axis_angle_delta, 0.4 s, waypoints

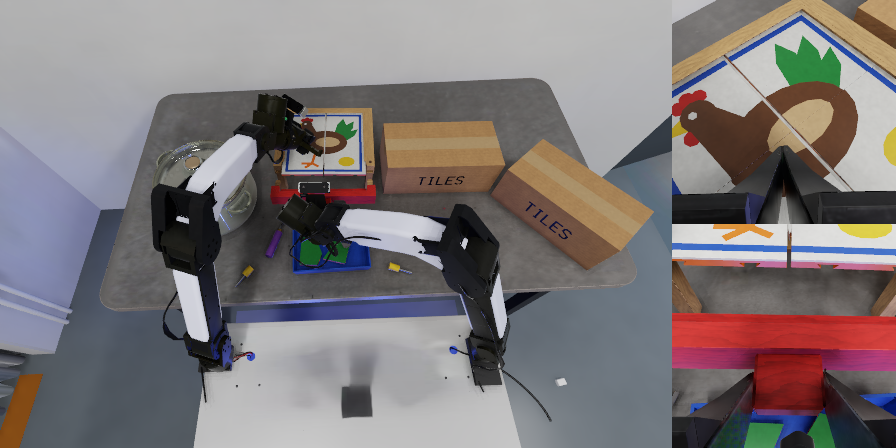R 338 55 112, 74 -2 -67, -3 -100 -1, 40. L 510 80 169, 56 -49 -67, -67 -74 -1, 0. Camera -117 22 862, 47 0 -88, -3 -100 -2

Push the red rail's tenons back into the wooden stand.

right position: 0.5 0.0 0.5; rotation: -0.12 -0.92 -0.38 2.4; gripper: 0.0
left position: 0.0 -0.2 -0.5; rotation: -0.15 0.71 -0.69 1.0
